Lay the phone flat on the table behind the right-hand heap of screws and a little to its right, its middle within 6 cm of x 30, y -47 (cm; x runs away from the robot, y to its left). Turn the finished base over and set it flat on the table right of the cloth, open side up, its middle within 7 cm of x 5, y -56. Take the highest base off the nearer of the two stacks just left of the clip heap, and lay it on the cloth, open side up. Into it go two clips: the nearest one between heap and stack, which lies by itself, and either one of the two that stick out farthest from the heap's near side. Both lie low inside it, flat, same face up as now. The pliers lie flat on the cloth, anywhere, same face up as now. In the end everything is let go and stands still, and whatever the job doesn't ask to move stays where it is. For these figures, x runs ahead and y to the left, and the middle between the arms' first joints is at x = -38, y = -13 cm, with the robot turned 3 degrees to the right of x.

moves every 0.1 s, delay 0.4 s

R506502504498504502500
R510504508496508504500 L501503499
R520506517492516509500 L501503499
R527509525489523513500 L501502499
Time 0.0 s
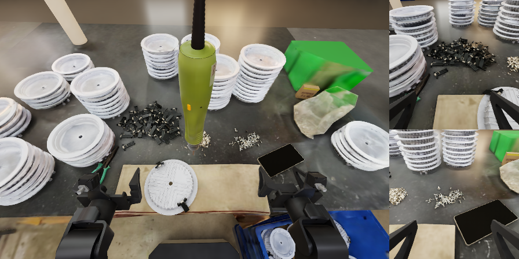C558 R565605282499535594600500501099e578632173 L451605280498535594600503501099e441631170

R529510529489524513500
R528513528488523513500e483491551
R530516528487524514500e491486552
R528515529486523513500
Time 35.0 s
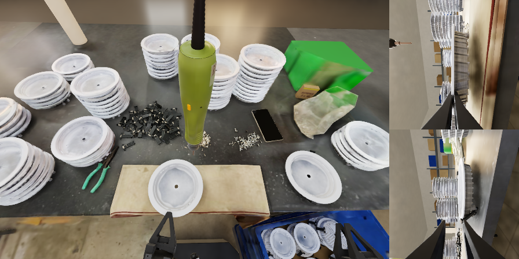C558 R609620247501501600500600499023e605607122 L487621253514497599499600503005e413620165

L506509493
L503507496
L502504499
L501504499
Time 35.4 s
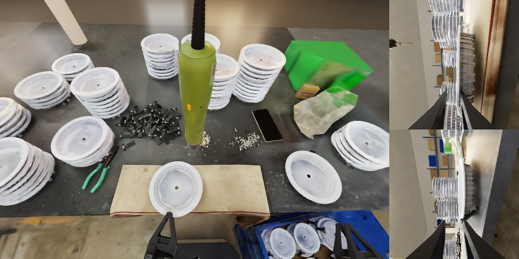C558 R609620247501501600500600499023e605607122 L488621252515498599500600502019e414620165

L501503499
L500502500
hold
hold
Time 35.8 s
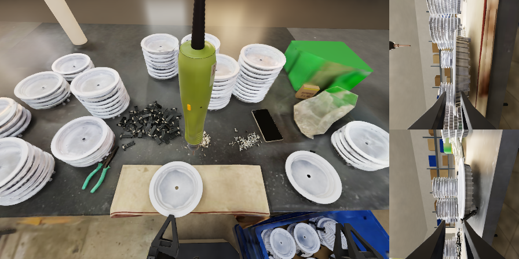C558 R609620247501501600500600499023e605607122 L489622252515500599500600500019e414621164

hold
L498500490
L496500480
L490496477497498496500
L484488481494497493500
L473473492489493485500
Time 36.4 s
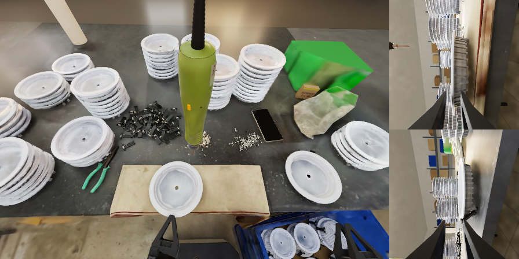C558 R609620247501501600500600499023e605607122 L489624250515500599500600500019e414620162

L462464499485489479500
L455457508488488478500
L453461514488489478500
L445474527487489479517
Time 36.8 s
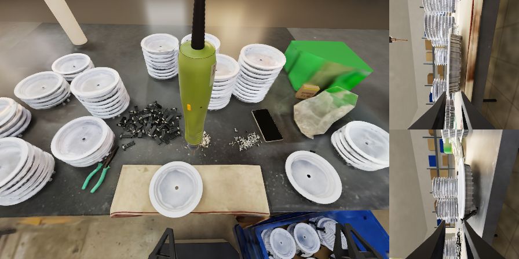C558 R609620247501501600500600499023e605607122 L483623243509517598517597482019e411618156

L441480539488488479517
L433484550490487482521
L432490555489487482514
L427499554486487484520
